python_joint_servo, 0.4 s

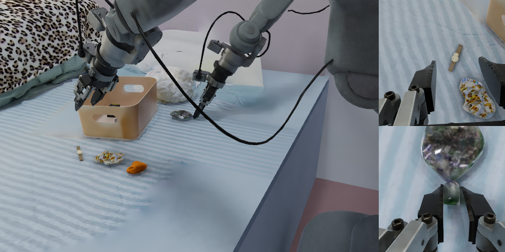R joints 4 42 -82 102 105 -10 41, 470 -147 17, 45 12 -88, 26 -97 0, 18. L joints -8 -26 65 -102 -96 23 -25, 583 253 166, 62 -17 -77, -26 -97 0, 42. Camera -35 964 499, 40 -83 -39, -90 -43 0
right.servo_j([0.063, 0.726, -1.424, 1.783, 1.827, -0.171, 0.713])
right.gripper.move(0.018)
left.servo_j([-0.140, -0.460, 1.130, -1.776, -1.669, 0.400, -0.438])
left.gripper.move(0.042)

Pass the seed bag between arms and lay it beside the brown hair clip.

right.servo_j([0.092, 0.700, -1.413, 1.821, 1.842, -0.200, 0.724])
right.gripper.move(0.000)
left.servo_j([-0.173, -0.431, 1.150, -1.764, -1.532, 0.459, -0.235])
left.gripper.move(0.048)
